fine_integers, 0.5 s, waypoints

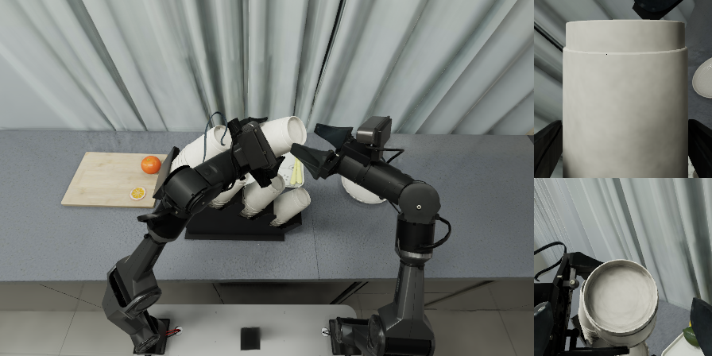R 281 -117 483, 60 80 -2, 76 -58 -29, 91. L 314 -43 439, 75 -60 -26, -59 -44 -67, 80. Camera -82 -27 883, 56 -2 -83, 1 -100 3
28116,-11727,48291,-17222,-5545,-14494,9116,31374,-4319,43945,-18345,16225,-18708,8026

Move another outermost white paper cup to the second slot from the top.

29256,-9624,48133,-17218,-5567,-14509,8222,31367,-4383,43796,-18325,16332,-18695,7356
